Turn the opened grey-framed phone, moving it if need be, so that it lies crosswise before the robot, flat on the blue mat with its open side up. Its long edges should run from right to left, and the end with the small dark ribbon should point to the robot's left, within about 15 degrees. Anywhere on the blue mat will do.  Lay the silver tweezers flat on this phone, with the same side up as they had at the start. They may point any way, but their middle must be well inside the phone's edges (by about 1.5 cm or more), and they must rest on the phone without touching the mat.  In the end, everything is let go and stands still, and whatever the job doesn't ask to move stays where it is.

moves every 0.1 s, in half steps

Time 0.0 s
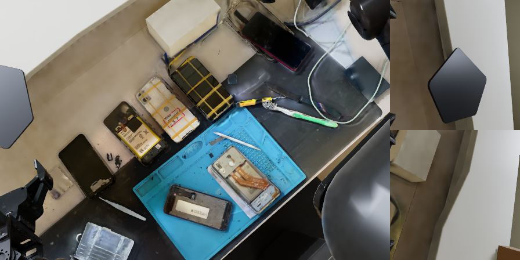C579 R531689379431558543552499585108e611655282 L411687274463554576590500544107e503657187

R496504483497500500488 L506502500504496495464
R493508468494502500488 L510504498506492490464
R486514446489502501491 L515508497510486485471e515500495
R485516434487504500500e524494481 L517508496512482484490e518500492
R484516430487504500500e531492482 L521514491510482482500
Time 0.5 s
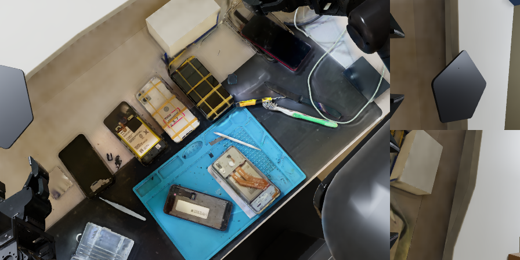C579 R528691369432561541555506583096e612655277 L414689273461553576584487552072e507657187

R486520427487500497500 L522512493511480481500
R483520427489500498500 L522512493510480482500
R480516428489500498500 L522510493510480482500e522498490
R483518427488502495500e517494480 L523514491507478482500e515496476
R484516430490502496500e522492487 L525518487504478483500
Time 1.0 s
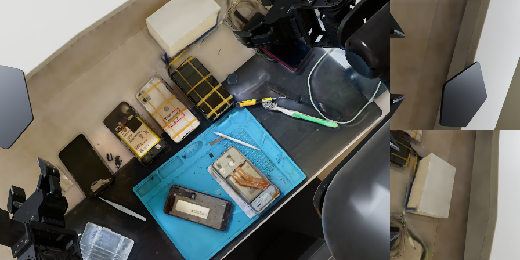C579 R524695352434566536557512581096e614654271 L420692272455553572569469565072e514657187

R485518429491498495500 L531516492503480481500
R483518427491500495500 L531518492503478481500
R480516428491500495500 L529518491500478484500
R483516427490498494500e510496488 L533522492497480485500
R484516430491498492500e515496497 L536520492494480482500
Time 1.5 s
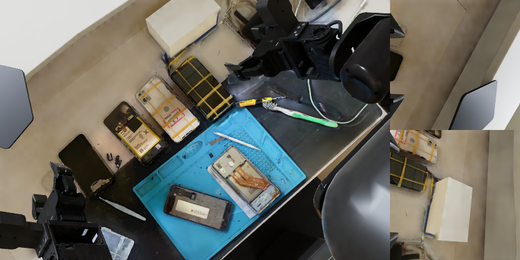C579 R520699336438572531558516580096e615653266 L427696269450560562549460578072e519656184

R485516432494498492500 L536522492493480481500e509494481
R482516426494498492500 L536522492490482484500e505496485
R482516426494496492500 L536526489487486484500
R480516428494496492500e503498497 L538526490484488481500
R482516429494496492500e503500503 L536522492482490482500e492502503
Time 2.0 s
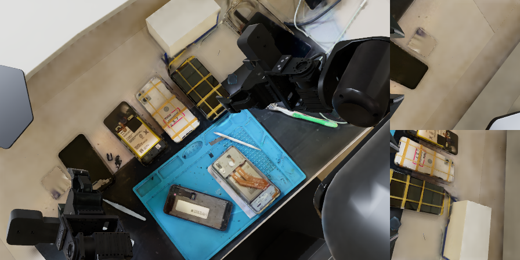C579 R516703319443578526558515580096e615653262 L435703265453575547529463588072e520655183

R485518429494494489500 L532520493480494483500e483504507
R482516429494494489500 L532524491479498482500
R479514429495494490500 L528522492479500482500
R481516431496494489500e489504501 L523520491482500482500e471506515
R482516429496492489500e488504508 L521520491482502482500e462504510
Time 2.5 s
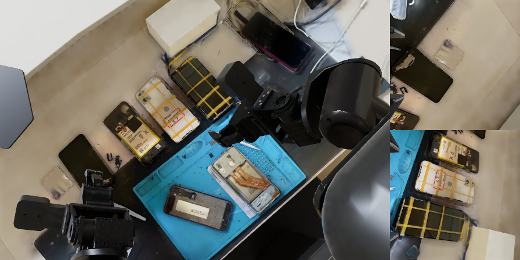C579 R513707302450584521556512582096e611653260 L443708262466589530522476595072e515657187

R482516432498490487500 L520522489479506482500
R481516431498490487500 L519518493480508480500
R479514429496490489500 L515516492482506482500
R481514431498490487500e472506502 L514516493483508483500e448500502
R479514432496490486500e470508511 L517516493483510480500e438496492
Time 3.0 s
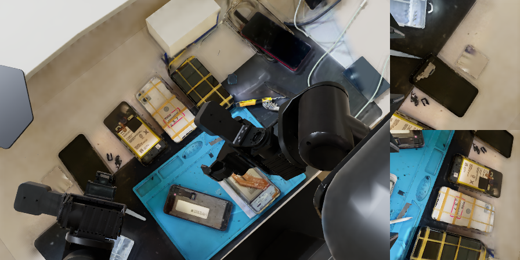C579 R509712285460590515550508586096e605654259 L449713260484597516525489596072e505657191

R481516433496488486500 L515520486480512480500
R478516434499486486500 L517518493483512480500
R479516432499484486500 L514516493486512480500e387470450
R480514435499484486500 L512518486483514480500
R480512441498486487500 L513520485480516483500
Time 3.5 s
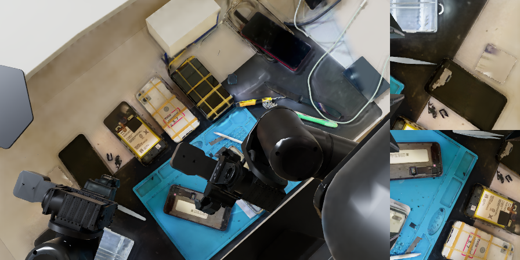C579 R505716268471595510541503591096e597656264 L453717257504600503534496594072e485652185

R483512449499488489500 L512514492486512485500e425468496
R486510461501490490500 L507510492489510488500
R491506477501494496500 L502508494494506495500
R492504482500494497500 L503506497495504496500
R494504479500494494500e483500523 L503504497495504493500e462478499
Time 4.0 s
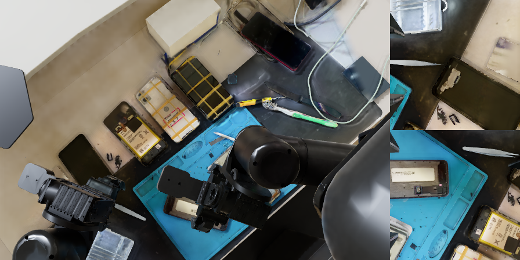C579 R503718260476597507535501594096e591657270 L455719256513599496539499592072e474648185

R493504481501494496500e481500526 L503504497495506493500e456474499
R493504486501494498500 L497504495494506498500
R496506486500496497500 L503504497495504496500
R495504485498496496500 L503504497497502495500e472482502
R493502483500496497500e481498526 L504504498497504495500e466476500
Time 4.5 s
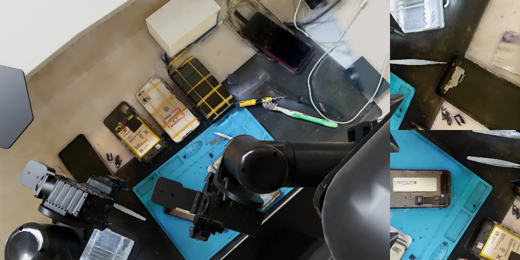C579 R502719256479598506531501595096e587657273 L456720256518598493541499591072e467643186

R495502488501496498500e484498528 L498504493496504499500
R498504496
hold
hold
hold
hold
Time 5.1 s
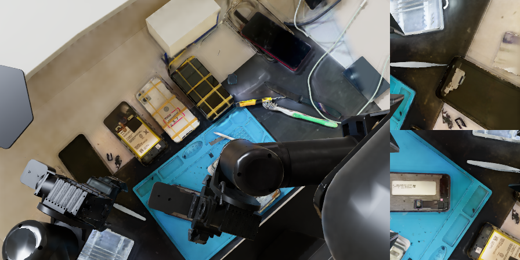C579 R501719255480598506530500596096e585657277 L456720255518598491543500590072e465642186

R500512500501500498494 L503508497500500500460
R498524499500500497494 L505518494500500500460
R497536497500500500495 L509530492498502499464
R494536500e491498529 L512532492500502497483e486488501
R499530502e488496532 L511526496501502498493e482486500
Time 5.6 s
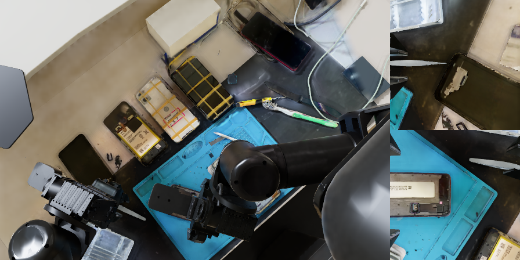C579 R500726254480598506530501595091e584656279 L457725254519598492543499590027e464641186

R498526506 L501520490
R496522502 L504518495
R497520503 L504516498
R496516502e487496521 L507514501
R494512500e485496524 L507512501e490492505
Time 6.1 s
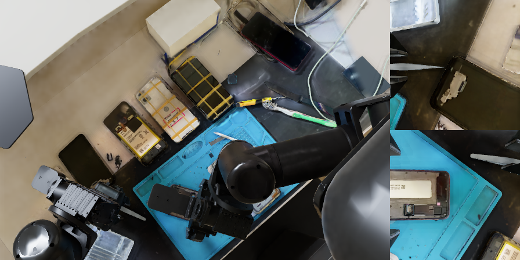C579 R499731254480598506530501595091e582656283 L458729253519598492543499590026e463641186

R498514506 L506512500e488490505
R499512502 L500510497
R499510502 L501510498
R499506502e491496513 L500506500
Re491496513 L503502503
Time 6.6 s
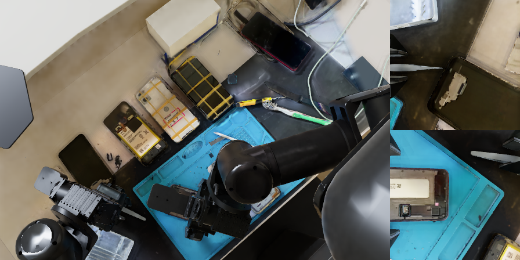C579 R499733255480598506530500595091e580655286 L458731253519598491543500590026e462640187

R499500504 L503500503
L503500503
L503500503
hold
hold
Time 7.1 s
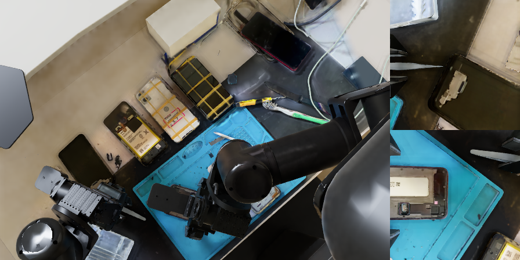C579 R499733255480598506530500595091e580655287 L458731253519598491543500590026e462640187

hold
R500500500498498499463 L500500500500500500473
R500500500498498499463 L500500500500500500473
R500500500500500500472 L500500500500500500484
R500500497500500500485 L500500500500500500491
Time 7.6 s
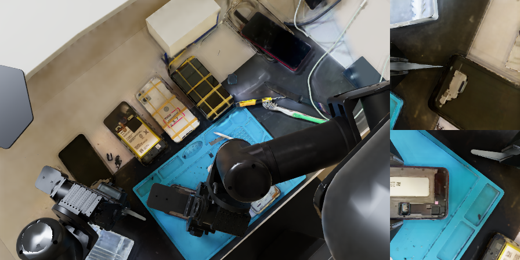C579 R499733255480598506529500596070e580655287 L458731253519598491543500590009e462640187

R498500499500500500484 L500500500500500500491
R498500499500500500484 L500500500500500500491
R501492498 L499488502
R503486497 L496476502
R505474497 L490458505
R508468499 L485446503
R504478498e504498514 L489464504
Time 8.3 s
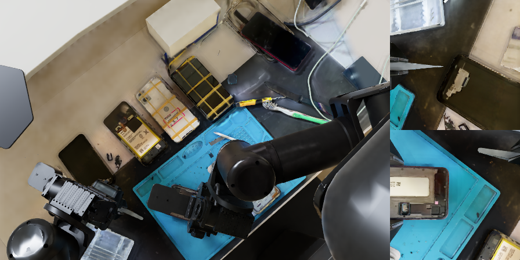C579 R500728255481598506529500596070e581655287 L457723254519598491544500590009e460638185

R501492498e500498513 L493488502e487488497
Le490492499
L497498497
hold
hold
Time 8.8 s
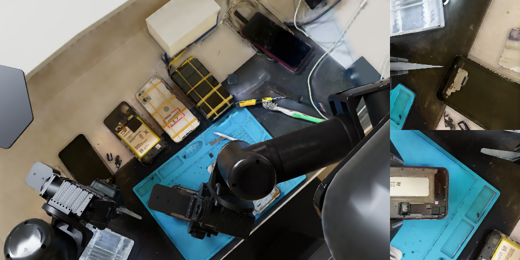C579 R500728255480598506529500596070e580655288 L457723254519598491544500590009e459637185

hold
hold
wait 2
R502500494500484500490
R505500488500468500490
R505500488500462500490
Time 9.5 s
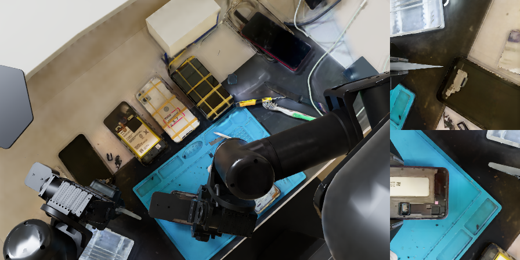C579 R501728252480598502515501599070e578654291 L457722254519598491543500590009e459637185

R504500490502462501490
R502500491502462501490
R502500491503462500490
R502500491503462500490
R500500487502462501490e458476533
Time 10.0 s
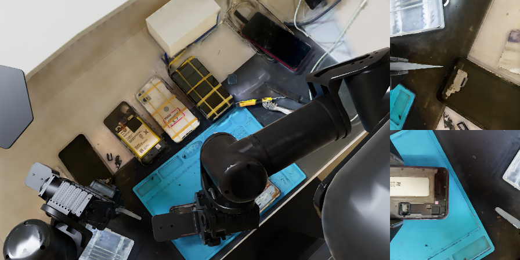C579 R503728249481598495481501598070e571650297 L457722254519598491543500590009e459637185

R501498490502460501490e457474534
R499498492502460501490
R501498490502462501490
R502498489502462501490
R501506493503464503490
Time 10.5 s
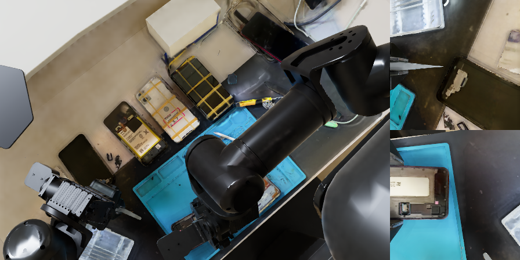C579 R504728245483598489449501586070e562644304 L457722254519598491543500590009e459637185

R497512497503470503490
R497516500502476501490
R496510502502486501490
R496510505502490501490
R496512499500490500490
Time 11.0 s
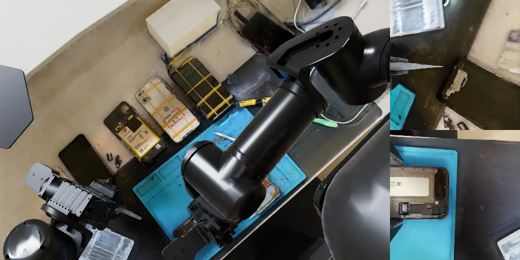C579 R504731245485598486436501577070e557640306 L457722254519598491543500590009e459637185

R497514500502490501490
R497510500
R497504500
R496500499
R496498499
hold
Re507506495
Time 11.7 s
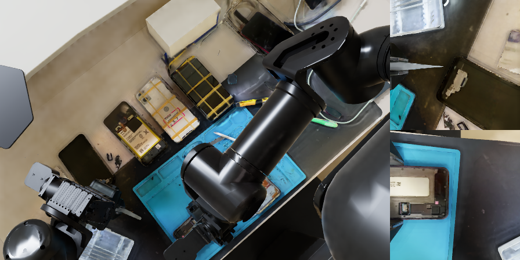C579 R504733246485598487433500574070e555639306 L457722254519598491543500590009e459637185

Re507506495
R501500496
hold
hold
hold
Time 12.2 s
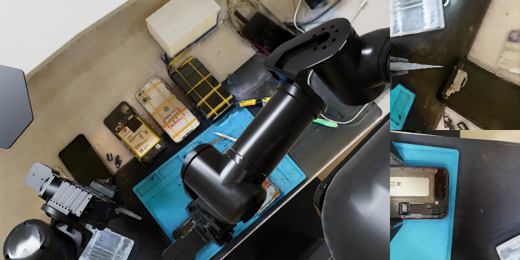C579 R503733245485598486433500574070e556640305 L457722254519598491543500590009e459637185

R500500500500500500522
R502500501500500500522
R502500501500500500519
R502498501500500500506
R502482501 Le485486503
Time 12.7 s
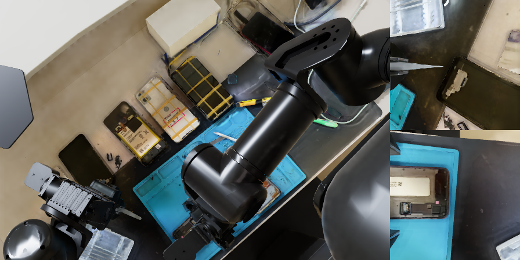C579 R504732245485598486433500574091e556640306 L457723254519598492543499590009e459637184

R502468501 Le482484503
R509454508 L511500496499494502491
R514446517 L534500497500484500491
R526456531 L556502490498476499491
R534470537 L569502488498472499491
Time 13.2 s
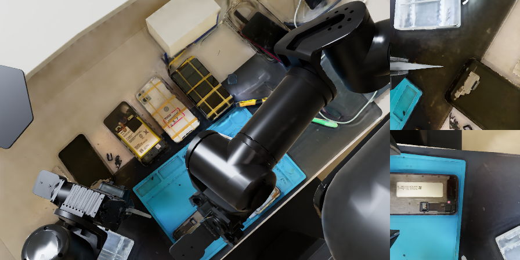C579 R508722249485598486433500574091e561639312 L464722253519598493531501595009e460636180

R544482544 L576502486501472498491e517498456
R544484544 L577500484501472498491e517496459
R546484545 L577500482498472499491
R545484546 L582502484500472497491
R546486545e534466553 L581502488500470497491
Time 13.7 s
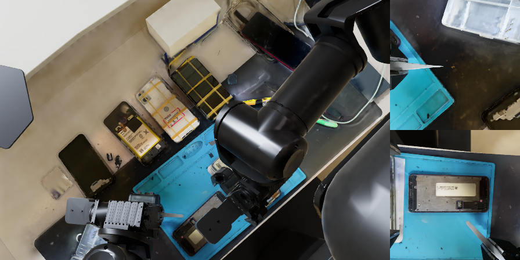C579 R520718260485598486434500575091e572636323 L481722250520598498504501600009e468638170

R547486543e531462553 L580502490501470498491
R548486549 L581500488503472497491e535512478
R547486546 L580500487501472496491e535510480
R529492528 L553502490500484497491
R524492524 L551502493500486497491
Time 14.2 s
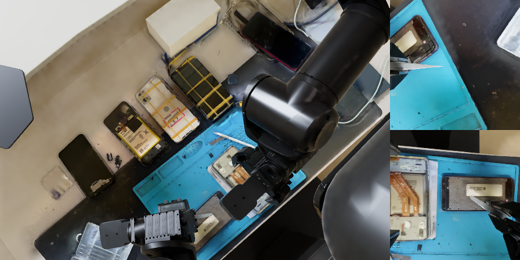C579 R530715269485598486433500575091e581629333 L495723248520598503482500598009e477642165

R526492522 L545504494500482500491
R529492528 L556504493500484497491
R518494516e510478519 L538504493501492498491
R514496515e507480517 L527510497501494498491e499500502
R515496516 L518516497e495502506
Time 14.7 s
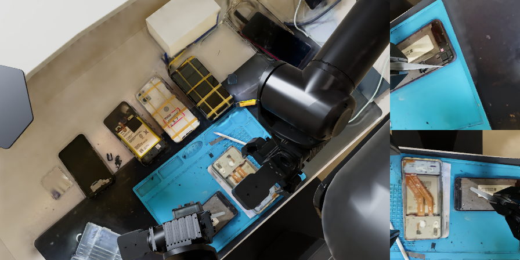C579 R535714274485598486433500575091e585625337 L503724247520598506471500596009e483644164

R515496516 L515518497500496500491
R512496510 L511518496
R511496509 L514516496500496500491
R512496510 L514516496
R511496512 L515514497498496499491
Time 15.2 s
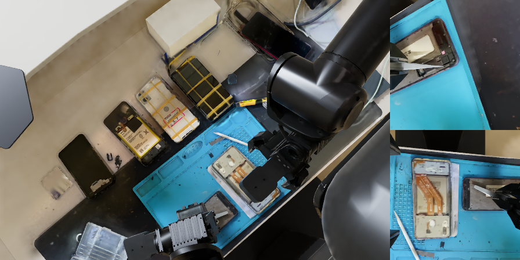C579 R538713276485598486433500575091e588622339 L505727247519598506468500595009e485645165

R508496509 L511512496
R505498504 L507508498
L506504500
L506502500
L506502500
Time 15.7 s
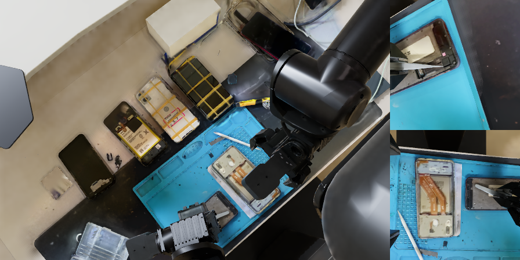C579 R539713277485598486433500575091e590621339 L506728247519598506467501594009e485645165

L504502498
hold
hold
hold
hold
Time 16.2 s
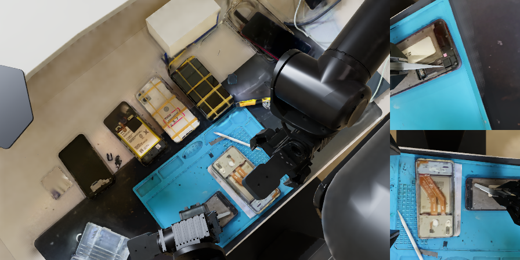C579 R539713277485598486433500574091e590621339 L506729247519598506467501594009e485645165

L500500500502500501536
L500500500502500501536
L501498498500500500530
L501498498501500498511
L496478499
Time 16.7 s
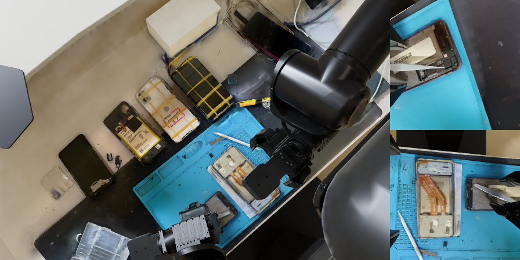C579 R539713277485598486433500574091e590621339 L506728246520598507467500594044e484645164

L491458498
L483426498
L480402496
L483434501
L495478503
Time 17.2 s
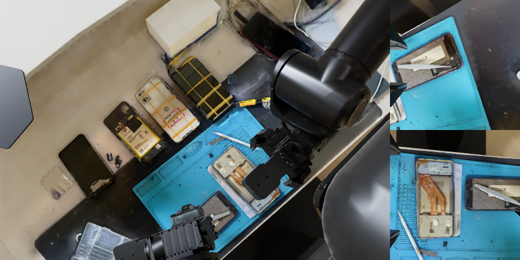C579 R539713277485598486433500574091e590621339 L503713245520598507467500594044e480641161

L500500500
hold
hold
hold
hold
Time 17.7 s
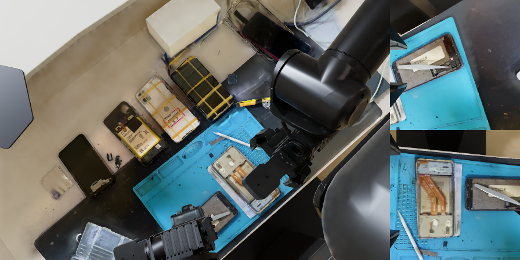C579 R539713277485598486433500574091e590621339 L503713245520598507467500594044e480641161

hold
hold
hold
hold
hold
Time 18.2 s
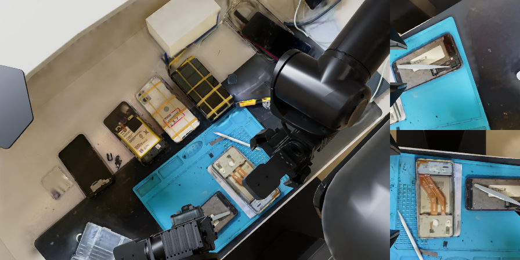C579 R539713277485598486433500574091e590621339 L503713245520598507467500594044e480641161

hold
hold
hold
hold
hold
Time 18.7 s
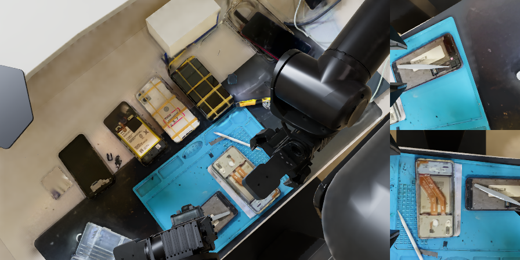C579 R539713277485598486433500574091e590621339 L503713245520598507467500594044e480641161

done
